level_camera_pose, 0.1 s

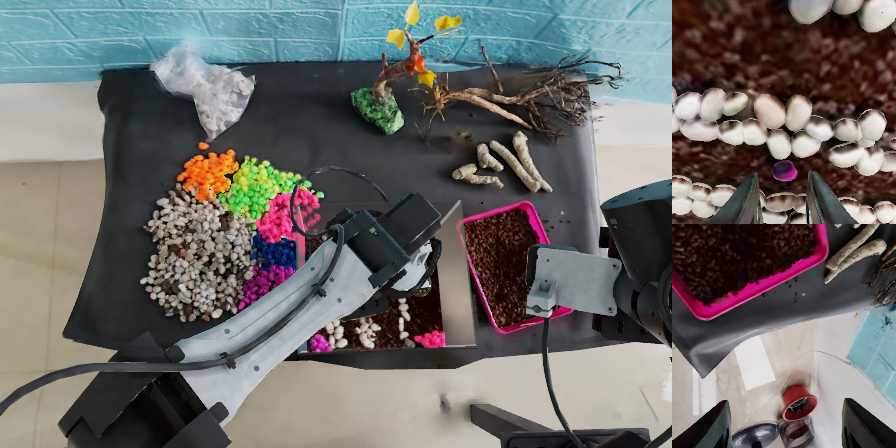R 307 503 77, 23 91 35, 1 -36 93, 55. L 33 699 79, -1 100 -2, 22 -1 -98, 24. Camera 729, 1 97 24, 100 -1 0
R577626269523591535501464593055 L508675270499600498522499402024

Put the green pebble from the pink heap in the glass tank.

R577626269523591535501464593056 L508671270498600498522498402025
